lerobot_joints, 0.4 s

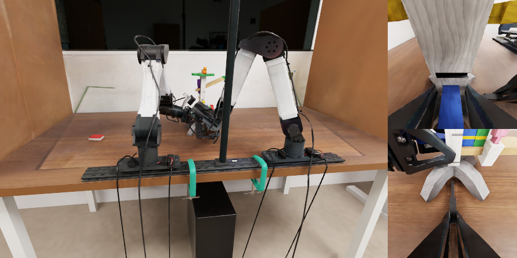R joints 66 111 40 15 47 49, 261 23 19, 82 4 -57, 3 -100 -3, 11. L joints -9 123 62 0 70 59, 371 32 67, 3 -96 -29, -100 -4 1, 44. Camera -597 174 378, 93 -11 -36, -12 -99 0
{"right_j1.pos": 65.6, "right_j2.pos": 111.5, "right_j3.pos": 40.0, "right_j4.pos": 15.0, "right_j5.pos": 47.3, "right_j6.pos": 49.3, "right_grip.pos": 11, "left_j1.pos": -9.1, "left_j2.pos": 122.8, "left_j3.pos": 61.8, "left_j4.pos": 0.4, "left_j5.pos": 69.9, "left_j6.pos": 58.8, "left_grip.pos": 44}

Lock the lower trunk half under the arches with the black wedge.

{"right_j1.pos": 63.9, "right_j2.pos": 112.2, "right_j3.pos": 40.5, "right_j4.pos": 16.8, "right_j5.pos": 46.5, "right_j6.pos": 47.3, "right_grip.pos": 0, "left_j1.pos": -9.1, "left_j2.pos": 122.8, "left_j3.pos": 61.8, "left_j4.pos": 0.4, "left_j5.pos": 69.9, "left_j6.pos": 58.8, "left_grip.pos": 32}
